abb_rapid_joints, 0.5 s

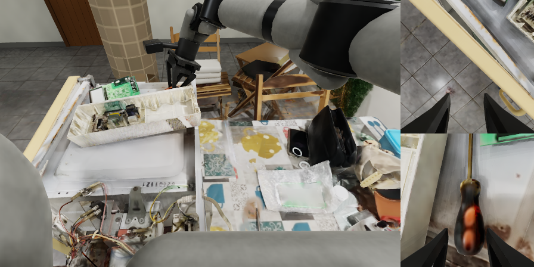R joints -80 -9 -62 -35 17 11 -86, 557 130 327, -28 37 -88, 91 38 -14, 40. L joints -70 96 -52 -97 33 40 -72, 415 483 430, 27 -21 -94, -62 -78 0, 36. Torso joints 700. Base. Camera 66 58 649, 69 -1 -72, -1 -100 1
T_ROB_R: MoveAbsJ [-80.2,-8.9,-62.0,-35.5,17.0,11.1,-86.2], vmax, fine, tool0;
T_ROB_R: g_MoveTo 40.1;
T_ROB_L: MoveAbsJ [-70.3,96.3,-52.1,-96.7,33.4,39.9,-72.5], vmax, fine, tool0;
T_ROB_L: g_MoveTo 35.5;
Set_torso [699.5];
Set_base [0.0,0.0,0.0];

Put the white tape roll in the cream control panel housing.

T_ROB_R: MoveAbsJ [-85.9,7.5,-66.6,-47.7,25.4,7.8,-89.1], vmax, fine, tool0;
T_ROB_R: g_MoveTo 30.1;
T_ROB_L: g_MoveTo 36.2;
